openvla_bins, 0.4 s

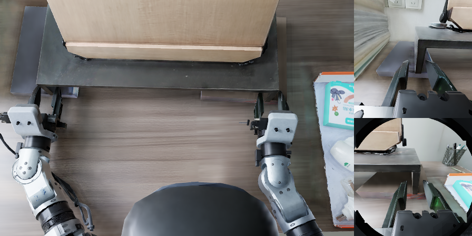R 191 -44 687, 5 -93 36, 100 4 -3, 33. L -267 -58 701, 5 -93 36, 100 4 -4, 34. Camera 712, 0 -24 -97

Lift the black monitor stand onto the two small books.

126 169 100 101 126 128 107 126 168 100 101 123 126 106
